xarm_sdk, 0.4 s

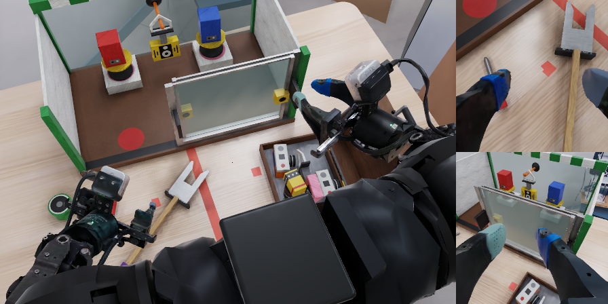R 267 -174 280, 89 40 -21, 41 -91 0, 32. L 276 129 82, 57 -51 -64, -67 -75 0, 65. Camera -51 66 787, 45 -16 -88, -34 -94 0
right.set_servo_cartesian([267.4, -173.8, 279.8, -180.0, -78.0, 24.2])
right.set_gripper_position(290)
left.set_servo_cartesian([276.3, 129.2, 82.2, 179.6, -50.2, -41.5])
left.set_gripper_position(596)

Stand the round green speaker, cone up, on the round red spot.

right.set_servo_cartesian([267.4, -173.8, 279.7, -180.1, -78.0, 24.4])
right.set_gripper_position(296)
left.set_servo_cartesian([290.5, 185.3, 77.2, 180.0, -50.0, -32.6])
left.set_gripper_position(606)
